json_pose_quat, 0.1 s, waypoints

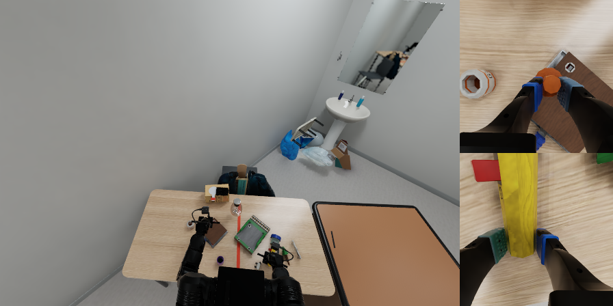R 200 -202 18, 10 -3 -99, -35 -94 0, 30. L 393 184 99, 50 -1 -87, 0 -100 1, 17. Camera -75 47 1195, 70 1 -72, 4 -100 2
{"right": {"position": [0.200, -0.202, 0.018], "rotation": [0.008, 0.983, -0.177, 0.052], "gripper": 0.030}, "left": {"position": [0.393, 0.184, 0.099], "rotation": [0.005, 0.966, -0.001, 0.259], "gripper": 0.017}}

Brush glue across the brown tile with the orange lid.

{"right": {"rotation": [0.009, 0.983, -0.175, 0.057], "gripper": 0.000}, "left": {"position": [0.391, 0.182, 0.091], "rotation": [0.005, 0.966, 0.000, 0.260], "gripper": 0.000}}
